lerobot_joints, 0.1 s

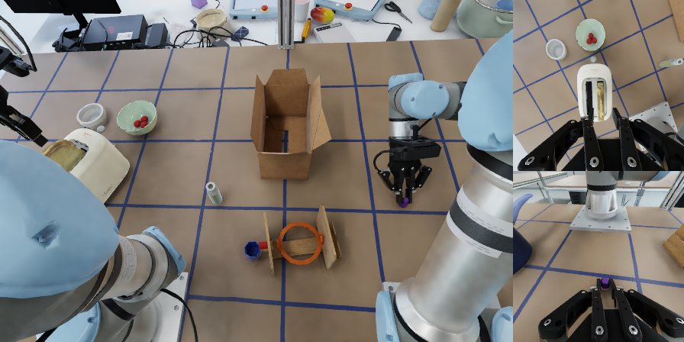R joints 84 -65 112 -93 -100 -190, 342 -326 23, -70 -10 -70, -14 99 0, 21. L joints -43 -75 -111 -83 90 72, 358 567 286, 0 1 -100, -41 -91 -1, 41. Camera 1 -2 775, 49 10 -87, 6 -100 -8
{"right_j1.pos": 83.9, "right_j2.pos": -65.4, "right_j3.pos": 112.0, "right_j4.pos": -93.2, "right_j5.pos": -100.2, "right_j6.pos": -189.9, "right_grip.pos": 24, "left_j1.pos": -42.7, "left_j2.pos": -75.3, "left_j3.pos": -111.3, "left_j4.pos": -83.1, "left_j5.pos": 89.8, "left_j6.pos": 71.7, "left_grip.pos": 47}

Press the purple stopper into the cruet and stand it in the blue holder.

{"right_j1.pos": 83.9, "right_j2.pos": -66.5, "right_j3.pos": 111.6, "right_j4.pos": -91.9, "right_j5.pos": -100.2, "right_j6.pos": -189.9, "right_grip.pos": 0, "left_j1.pos": -42.7, "left_j2.pos": -75.3, "left_j3.pos": -111.3, "left_j4.pos": -83.1, "left_j5.pos": 89.8, "left_j6.pos": 71.7, "left_grip.pos": 47}
